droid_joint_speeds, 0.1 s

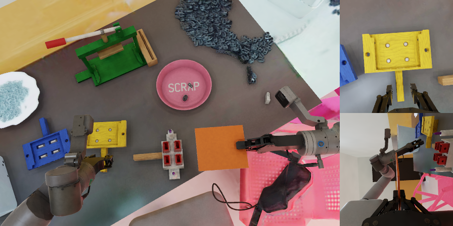R joints 57 95 -106 -106 116 35 65, 264 -213 189, 27 96 1, 0 1 -100, 3. L joints -41 48 58 -123 -125 43 78, 377 127 62, 39 -13 -91, -29 -96 1, 35. Camera 168 -52 855, 32 -5 -95, -32 -95 -6

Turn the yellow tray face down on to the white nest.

[0.00, 0.00, 0.00, 0.00, 0.00, 0.00, 0.00, 1.00, -0.03, 0.01, 0.02, 0.00, -0.02, -0.02, -0.02, 0.51]
